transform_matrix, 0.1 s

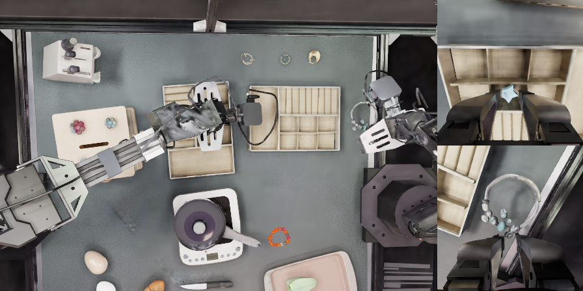R 176 -382 56, -1 -1 -100, 41 -91 0, 13. L 218 9 18, 0 1 -100, -100 -7 0, 22. Camera 211 39 868, -7 -7 -99, -1 -100 7
right matrix: 0.914 0.406 -0.015 0.176 0.406 -0.914 -0.006 -0.382 -0.016 -0.001 -1.000 0.056; gripper: 0.013
left matrix: 0.072 -0.997 -0.003 0.218 -0.997 -0.072 0.014 0.009 -0.014 0.002 -1.000 0.018; gripper: 0.022

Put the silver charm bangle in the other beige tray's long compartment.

right matrix: 0.928 0.372 -0.010 0.178 0.371 -0.928 -0.041 -0.363 -0.024 0.034 -0.999 0.058; gripper: 0.000
left matrix: 0.074 -0.997 -0.004 0.218 -0.997 -0.074 0.014 0.008 -0.015 0.003 -1.000 0.021; gripper: 0.021
